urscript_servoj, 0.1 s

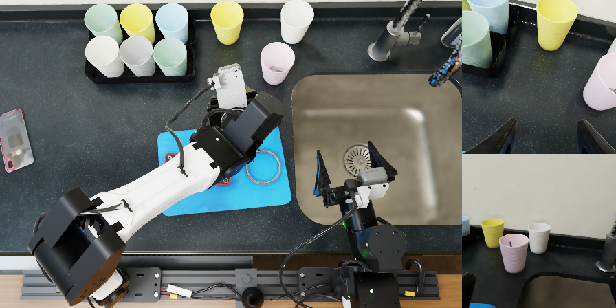R joints 2 1 0 2 -8 -3, 242 -215 194, 98 18 1, 18 -98 6, 96. L joints -48 102 70 -16 -41 -41, 383 -11 157, 82 6 -57, 12 -99 8, 47. Camera 55 -14 887, 26 1 -96, 0 -100 -1
servoj([0.0381, 0.0254, 0.0084, 0.0413, -0.1436, -0.0497]) # right
rq_move(0) # right
servoj([-0.8348, 1.7788, 1.2171, -0.2736, -0.7091, -0.7145]) # left
rq_move(131) # left

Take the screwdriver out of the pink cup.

servoj([-0.8691, 1.9540, 1.4507, -0.3649, -0.7713, -0.7618]) # left
rq_move(133) # left
